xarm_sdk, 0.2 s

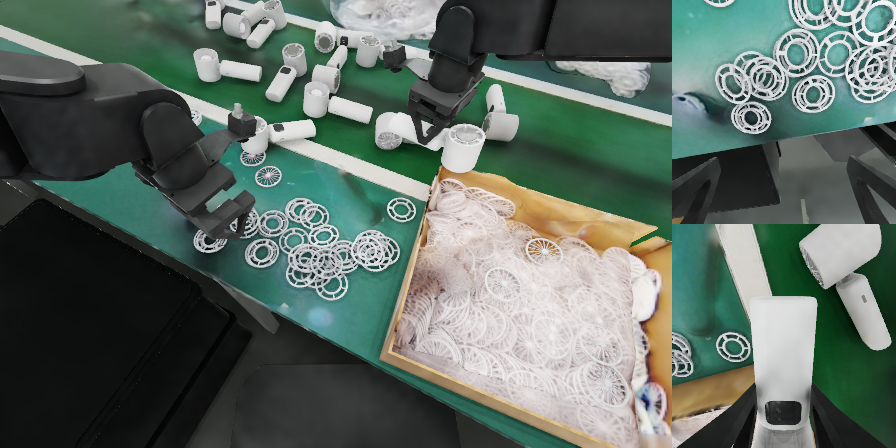R 595 -131 119, -3 1 -100, 76 -65 -2, 39. L 437 196 121, 1 0 -100, -62 -79 0, 99. Base. Camera 217 26 467, 50 0 -86, 0 -100 0
right.set_servo_cartesian([594.7, -131.1, 119.1, -178.6, 0.6, 49.3])
right.set_gripper_position(333)
left.set_servo_cartesian([437.1, 195.7, 120.6, -179.8, -0.3, -38.0])
left.set_gripper_position(841)
base.move(0.0, 0.0, 0.0)

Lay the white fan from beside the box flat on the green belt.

right.set_servo_cartesian([600.5, -162.0, 118.2, -178.7, 0.8, 52.2])
right.set_gripper_position(274)
left.set_servo_cartesian([437.0, 195.8, 120.3, -179.8, -0.3, -38.0])
left.set_gripper_position(839)
